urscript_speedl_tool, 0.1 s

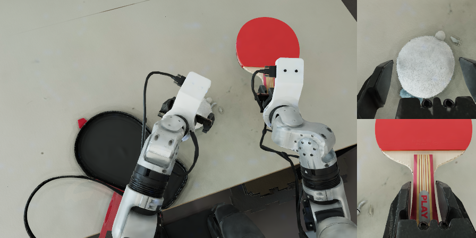R 207 609 342, 5 55 83, 100 -1 -5, 31. L 36 649 310, 31 69 66, 90 1 -44, 83. Camera 701, 0 92 40, 100 0 0

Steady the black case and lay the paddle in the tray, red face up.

speedl(in_tool([0.000, 0.000, 0.000, 0.00, 0.00, 0.00]), a=5) # right
rq_move(255) # right
speedl(in_tool([-0.050, -0.134, -0.127, 0.07, -0.16, -0.19]), a=5) # left
rq_move(0) # left
